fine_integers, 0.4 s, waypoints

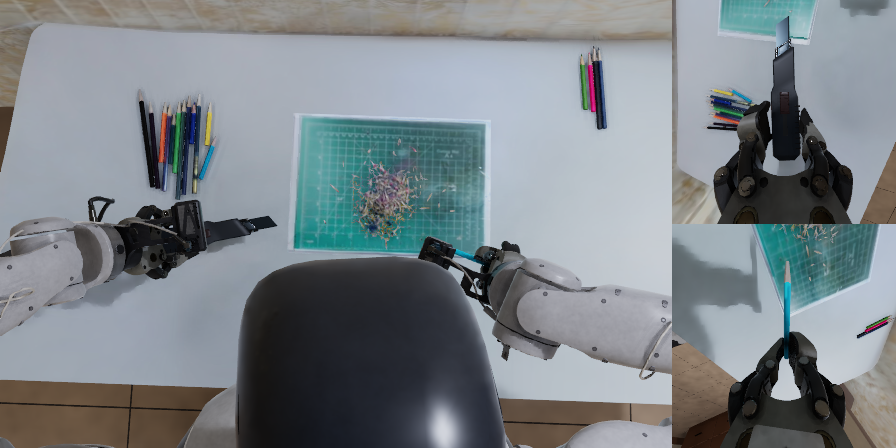R 262 -217 112, 31 5 -95, 90 -35 27, 6. L 313 222 104, 24 -55 -80, -97 -15 -19, 37. Camera 128 7 1313, 16 0 -99, -2 -100 0
26239,-21662,11235,24386,17007,4315,595,31279,22229,10357,20395,-18528,8414,3674

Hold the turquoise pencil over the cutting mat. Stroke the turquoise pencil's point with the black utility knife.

21451,-25133,7059,28911,12044,4606,0,27308,27420,7268,22346,-14814,8690,3002
